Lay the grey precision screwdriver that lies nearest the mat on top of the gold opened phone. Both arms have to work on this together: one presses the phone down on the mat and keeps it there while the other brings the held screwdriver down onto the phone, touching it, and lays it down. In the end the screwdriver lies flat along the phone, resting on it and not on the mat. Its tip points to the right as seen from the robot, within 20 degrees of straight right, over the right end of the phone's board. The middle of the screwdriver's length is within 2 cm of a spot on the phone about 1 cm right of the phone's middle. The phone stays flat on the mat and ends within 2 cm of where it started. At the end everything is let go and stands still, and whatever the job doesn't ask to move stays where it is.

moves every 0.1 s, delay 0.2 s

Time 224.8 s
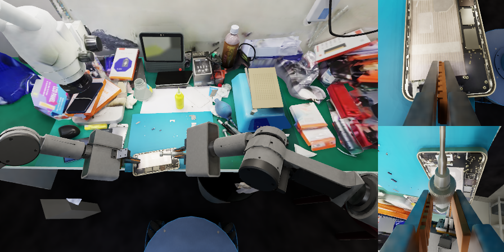C561 R487630296435575516501521402015 L455641292565576506510500401000

hold
hold
R490503499
R480506498
R473511496
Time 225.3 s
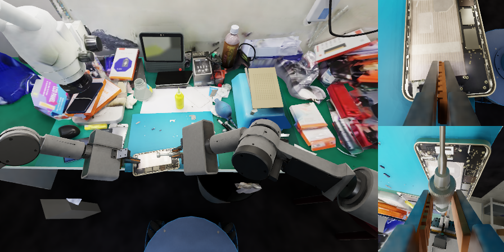C561 R485630296435575513505521402015 L455641292565576506510500401000

R470514495
R475517495
R482519496
R491513498
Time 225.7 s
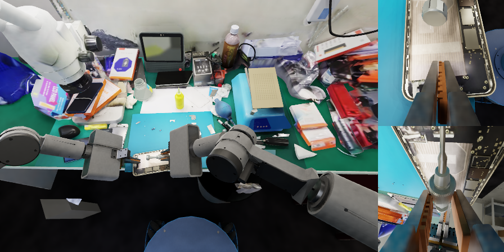C561 R475635295436575513505521402015 L455641292565576506510500401000

R496506498
R499504499
R500503499
R500500500 L500500500
